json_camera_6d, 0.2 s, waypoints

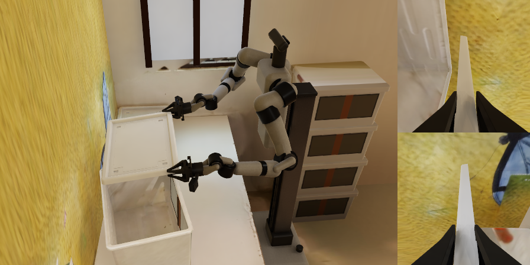R -171 -99 1964, -97 21 -13, 10 81 57, 20. L -116 163 1584, -99 12 0, -10 -81 -57, 20. Camera 1381, 0 -83 -56
{"right": {"position": [-0.171, -0.099, 1.964], "rotation": [-0.223, -0.544, 0.808, 0.098, 0.813, 0.574], "gripper": 0.020}, "left": {"position": [-0.116, 0.163, 1.584], "rotation": [0.071, 0.569, -0.819, -0.096, -0.814, -0.573], "gripper": 0.020}}

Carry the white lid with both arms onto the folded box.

{"right": {"position": [-0.170, -0.135, 2.007], "rotation": [-0.219, -0.552, 0.805, 0.084, 0.811, 0.579], "gripper": 0.000}, "left": {"position": [-0.128, 0.126, 1.626], "rotation": [0.036, 0.573, -0.818, -0.101, -0.813, -0.574], "gripper": 0.000}}
